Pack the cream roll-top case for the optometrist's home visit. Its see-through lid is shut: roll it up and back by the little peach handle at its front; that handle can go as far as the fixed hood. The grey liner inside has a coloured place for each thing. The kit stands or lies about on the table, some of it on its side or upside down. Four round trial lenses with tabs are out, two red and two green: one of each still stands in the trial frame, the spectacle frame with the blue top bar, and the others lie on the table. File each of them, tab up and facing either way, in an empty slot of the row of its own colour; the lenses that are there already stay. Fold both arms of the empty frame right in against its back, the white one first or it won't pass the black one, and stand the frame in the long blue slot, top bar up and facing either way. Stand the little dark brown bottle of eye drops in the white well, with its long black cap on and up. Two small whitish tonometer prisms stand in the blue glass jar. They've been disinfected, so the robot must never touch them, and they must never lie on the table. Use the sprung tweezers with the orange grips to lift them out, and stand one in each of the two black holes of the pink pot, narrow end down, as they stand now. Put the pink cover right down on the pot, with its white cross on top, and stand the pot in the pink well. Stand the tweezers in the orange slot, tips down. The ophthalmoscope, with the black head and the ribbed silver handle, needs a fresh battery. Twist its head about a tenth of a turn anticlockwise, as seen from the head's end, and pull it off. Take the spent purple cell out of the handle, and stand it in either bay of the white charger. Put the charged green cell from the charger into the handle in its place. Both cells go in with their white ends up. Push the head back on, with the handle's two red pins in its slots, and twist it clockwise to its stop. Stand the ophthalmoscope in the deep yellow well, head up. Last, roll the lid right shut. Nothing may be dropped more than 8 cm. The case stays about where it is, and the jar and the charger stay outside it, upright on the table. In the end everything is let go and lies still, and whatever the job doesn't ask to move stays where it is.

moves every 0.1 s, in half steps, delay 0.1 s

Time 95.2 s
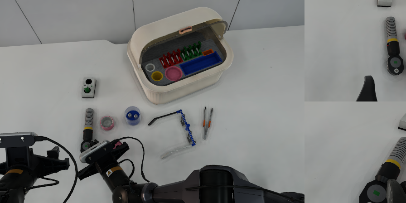C564 R450699310439541568578511562018 L429668293495577564600500508059

R495344495503458539500
R511344479501456535500
R533352470502458529500
R545358466503458523500
R564366477504464517500
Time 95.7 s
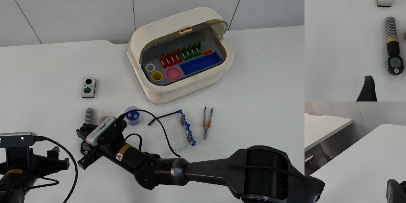C564 R451667310414521547551527581018 L429668293495577564600500508059

R577372487506468513500
R592396519508480503500
R601418545508488497500
R598462581508502487500
R591496602505510480500
